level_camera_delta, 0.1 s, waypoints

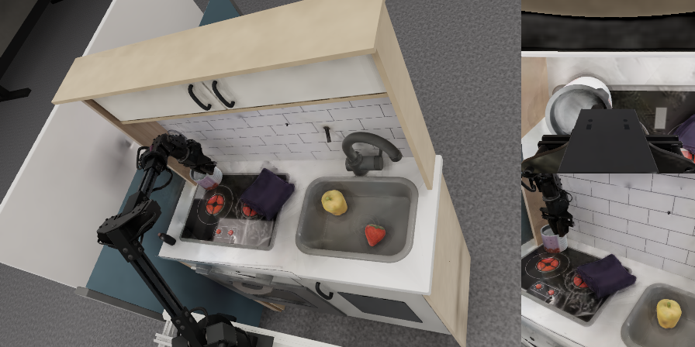R -533 703 572, 4 99 13, 96 0 -28, 8. Camera 767, -40 74 54, 88 48 0

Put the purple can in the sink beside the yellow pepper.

R500482494500500501492
